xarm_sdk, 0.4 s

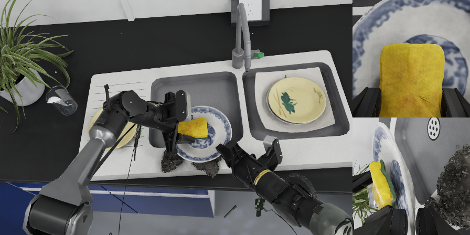R 304 3 156, 66 63 -40, -27 -30 -92, 5. L 368 94 164, 15 -57 -81, -99 -9 -12, 45. Camera 19 -8 855, 48 17 -86, 7 -98 -16
right.set_servo_cartesian([303.9, 3.3, 156.1, -113.7, -1.4, -45.6])
right.set_gripper_position(45)
left.set_servo_cartesian([367.7, 94.3, 164.5, -171.6, -35.3, -89.7])
left.set_gripper_position(389)

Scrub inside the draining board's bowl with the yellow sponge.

right.set_servo_cartesian([307.6, 3.1, 164.0, -111.4, -1.2, -46.0])
right.set_gripper_position(0)
left.set_servo_cartesian([320.6, 58.2, 155.5, -183.1, -35.6, -84.8])
left.set_gripper_position(356)
